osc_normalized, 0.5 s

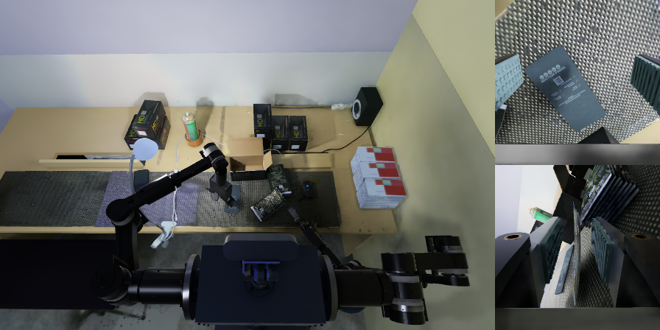R 388 -175 81, 84 54 -9, 18 -41 -89, 26. L 428 172 113, 3 10 -99, 58 81 10, 84. Camera -106 18 1300, 53 2 -85, 1 -100 -2

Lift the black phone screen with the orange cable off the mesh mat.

[-0.015, 0.010, -0.011, 0.024, -0.025, -0.001, 0.38, 0.074, -0.084, -0.099, -0.059, 0.000, 0.278, -1.00]
